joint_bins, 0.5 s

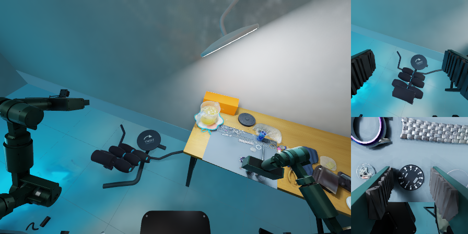R joints -105 74 98 -114 11 90 38, 357 -410 16, 20 -8 -98, -40 -92 -1, 41. L joints 57 79 -85 -117 0 103 -17, 551 449 340, 74 -2 -67, -3 -100 0, 80. Torso joints 60. Base. Camera 59 1 830, 64 0 -77, 0 -100 0

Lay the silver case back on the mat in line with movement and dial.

130 127 132 111 131 149 128 123 128 128 128 128 128 128 128 255 128 128 128 128
